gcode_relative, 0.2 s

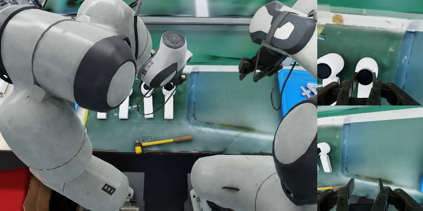R 378 -313 231, 0 17 -98, 1 -98 -17, 53. L 439 -24 78, 18 0 -98, 9 -100 1, 36. Camera -99 -5 907, 47 3 -88, 2 -100 -2

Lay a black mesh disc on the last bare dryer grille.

T1 G91 G1 X0.0 Y0.0 Z0.0 A0.0 B0.0 C0.0 S53.7
T2 G91 G1 X0.4 Y-0.1 Z0.1 A0.0 B0.0 C0.0 S0.2
